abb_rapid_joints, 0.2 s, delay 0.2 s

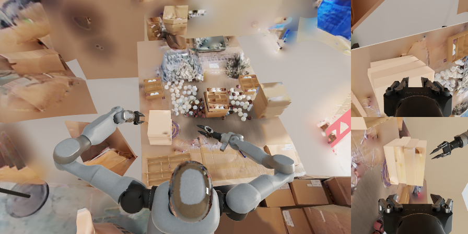R joints -1 37 -77 81 -36 21 33, 543 -87 165, 42 89 -18, 2 20 98, 87. L joints 121 23 -62 -96 144 -8 -34, 563 309 226, 43 -31 -85, 90 6 44, 33. Camera -108 40 1422, 51 3 -86, 7 -100 0
T_ROB_R: MoveAbsJ [-1.3,37.3,-77.0,81.4,-36.4,20.8,33.1], vmax, fine, tool0;
T_ROB_R: g_MoveTo 87.0;
T_ROB_L: MoveAbsJ [121.0,23.4,-62.1,-96.2,144.2,-7.8,-34.1], vmax, fine, tool0;
T_ROB_L: g_MoveTo 32.8;

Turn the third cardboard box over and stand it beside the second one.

T_ROB_R: MoveAbsJ [-11.0,55.0,-68.4,74.2,-35.6,15.4,33.5], vmax, fine, tool0;
T_ROB_R: g_MoveTo 88.0;
T_ROB_L: g_MoveTo 33.6;
